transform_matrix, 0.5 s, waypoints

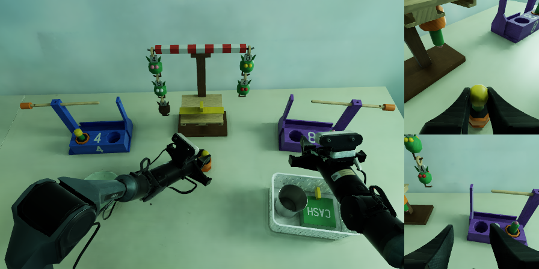R 366 -277 219, 92 5 -38, 5 -100 0, 47. L 409 -5 74, 62 -63 -47, -71 -70 1, 22. Camera 16 -12 766, 56 1 -83, 0 -100 -2
right matrix: 0.379 0.055 0.924 0.366 0.023 -0.998 0.050 -0.277 0.925 0.002 -0.380 0.219; gripper: 0.047
left matrix: 0.334 -0.711 0.619 0.409 -0.327 -0.703 -0.631 -0.005 0.884 0.009 -0.467 0.074; gripper: 0.022

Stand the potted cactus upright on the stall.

right matrix: 0.379 0.056 0.924 0.366 0.023 -0.998 0.051 -0.277 0.925 0.002 -0.380 0.219; gripper: 0.046
left matrix: 0.336 -0.701 0.629 0.413 -0.324 -0.713 -0.622 -0.004 0.885 0.005 -0.466 0.073; gripper: 0.046
